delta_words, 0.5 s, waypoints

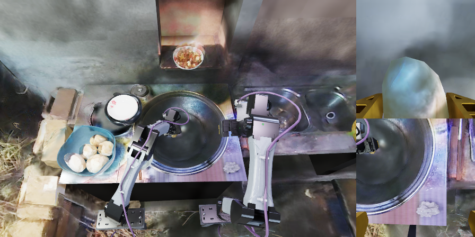R 235 688 372, -4 89 45, 100 2 4, 93. L -26 1111 585, 14 93 35, 97 -20 13, 55. Camera 1157, 0 85 52, 100 -1 0

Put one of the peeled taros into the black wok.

R right 0 open 1 L left 7 down 44 near 15 tipnear 3 cw 1 tipleft 2 close 40
